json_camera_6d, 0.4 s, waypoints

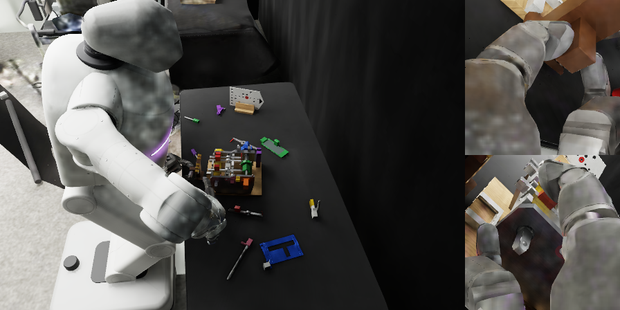R -98 106 1195, -38 -67 64, -4 -67 -74, 47, tips -51 -67 200, -48 -125 200, -24 -78 97, -5 -82 91, 16 -87 80. L -157 57 1332, 100 5 -4, -6 71 -70, 14, tips -42 83 193, -42 105 193, -25 77 99, -5 79 94, 14 83 85. Camera 1058, 0 -69 -73
{"right": {"position": [-0.098, 0.106, 1.195], "rotation": [-0.924, 0.307, -0.228, -0.042, -0.674, -0.738], "gripper": 0.047, "thumb": [-0.051, -0.067, 0.200], "index": [-0.048, -0.125, 0.200], "middle": [-0.024, -0.078, 0.097], "ring": [-0.005, -0.082, 0.091], "little": [0.016, -0.087, 0.080]}, "left": {"position": [-0.157, 0.057, 1.332], "rotation": [0.006, -0.699, -0.715, -0.060, 0.714, -0.698], "gripper": 0.014, "thumb": [-0.042, 0.083, 0.193], "index": [-0.042, 0.105, 0.193], "middle": [-0.025, 0.077, 0.099], "ring": [-0.005, 0.079, 0.094], "little": [0.014, 0.083, 0.085]}}

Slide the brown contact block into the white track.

{"right": {"position": [-0.098, 0.106, 1.195], "rotation": [-0.924, 0.307, -0.227, -0.043, -0.674, -0.737], "gripper": 0.050, "thumb": [-0.051, -0.067, 0.200], "index": [-0.048, -0.124, 0.200], "middle": [-0.024, -0.078, 0.097], "ring": [-0.005, -0.082, 0.091], "little": [0.016, -0.087, 0.080]}, "left": {"position": [-0.157, 0.063, 1.331], "rotation": [0.001, -0.699, -0.716, -0.064, 0.714, -0.697], "gripper": 0.000, "thumb": [-0.042, 0.083, 0.193], "index": [-0.042, 0.105, 0.193], "middle": [-0.025, 0.077, 0.099], "ring": [-0.005, 0.079, 0.094], "little": [0.014, 0.083, 0.085]}}
